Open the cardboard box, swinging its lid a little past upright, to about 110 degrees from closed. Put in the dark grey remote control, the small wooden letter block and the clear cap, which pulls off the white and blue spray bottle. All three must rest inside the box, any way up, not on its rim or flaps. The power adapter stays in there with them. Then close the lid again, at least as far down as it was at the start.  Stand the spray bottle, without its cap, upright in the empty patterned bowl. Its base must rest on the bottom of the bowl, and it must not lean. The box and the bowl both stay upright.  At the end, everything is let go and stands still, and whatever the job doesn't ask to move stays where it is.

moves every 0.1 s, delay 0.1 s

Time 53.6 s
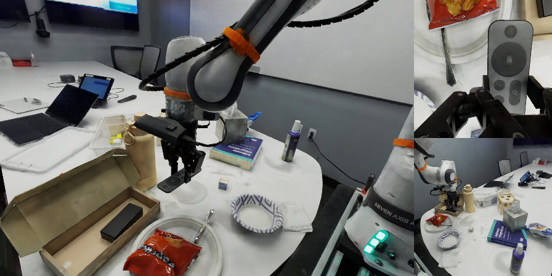C527 R481588360497600493417501556048e578452356

R417527474502494501490
R424530477502494500490
R435530483502496500490
R444529487501497500490
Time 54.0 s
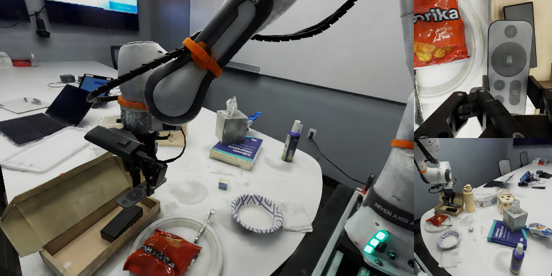C527 R463593352496600494413500550048e566461358

R458525492
R468521496
R479516500
R487512502
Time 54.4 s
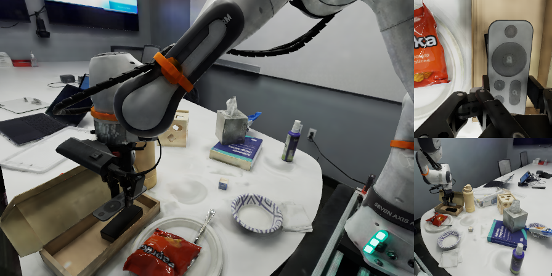C527 R453598348497600493412501548048e558469358

R492509503
R495507503
R496507503
R496507503
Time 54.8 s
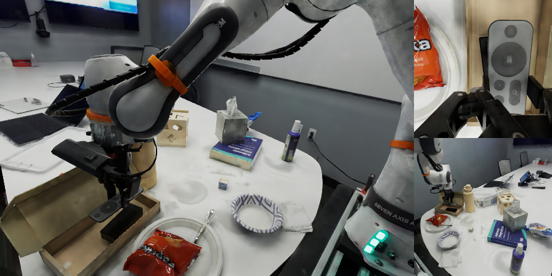C527 R452598349497600493412500548048e556471358

R497507502
R498506501
R498503500
hold
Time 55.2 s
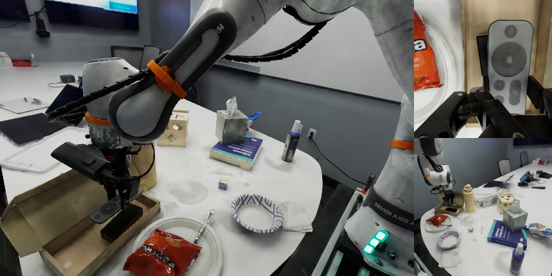C527 R452600349497600495413500549048e556471358

hold
hold
hold
hold
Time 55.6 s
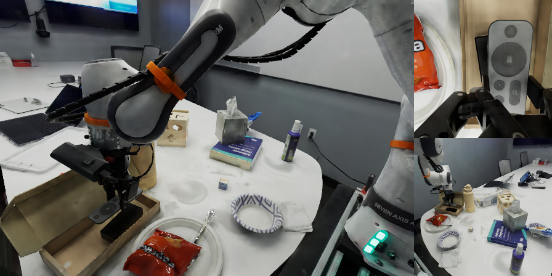C527 R451600349497600495413500549048e555472358

hold
R500506500
R500513500
R500519500
R498523500500499501490
R497524500
R496523500
